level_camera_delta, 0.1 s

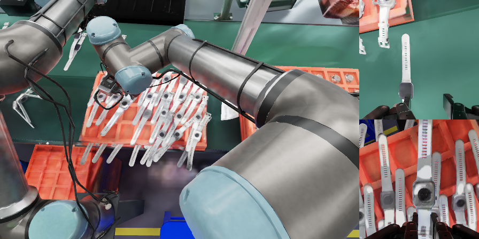R -195 628 369, -4 100 2, -89 -5 45, 21. L -387 650 708, 13 99 -3, -97 13 22, 53. Camera 755, 0 92 39, 100 0 0

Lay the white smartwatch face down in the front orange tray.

R501506499499500498479 L500508502501499505499
